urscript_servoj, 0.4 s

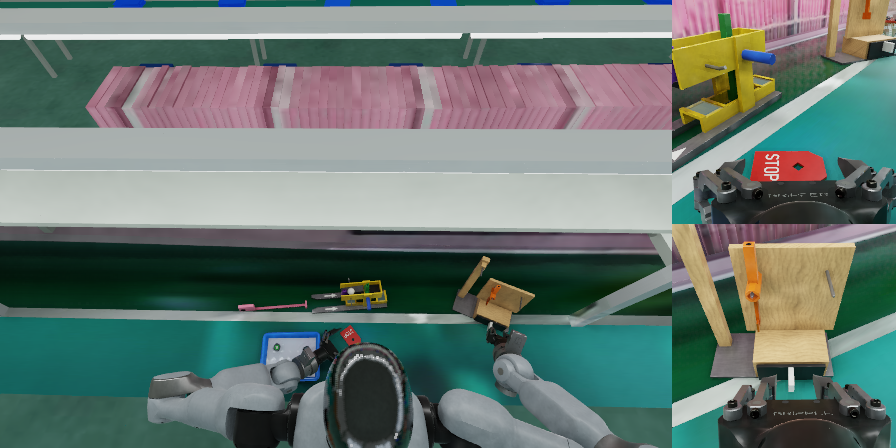R joints -10 -22 -69 131 102 2 36, 325 -506 155, 63 -29 -72, -41 -91 0, 38. L joints 54 -30 48 -112 -36 -9 -15, 324 19 28, 56 -72 -41, -78 -62 1, 95. Camera -81 37 1383, 57 3 -82, 2 -100 -2
servoj([-0.1743, -0.3923, -1.2111, 2.2950, 1.7827, 0.0310, 0.6300]) # right
rq_move(161) # right
servoj([0.9463, -0.5172, 0.8433, -1.9541, -0.6367, -0.1508, -0.2603]) # left
rq_move(18) # left

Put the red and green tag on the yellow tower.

rq_move(159) # right
servoj([0.9370, -0.5543, 0.8441, -1.9009, -0.6355, -0.1581, -0.2370]) # left
rq_move(16) # left
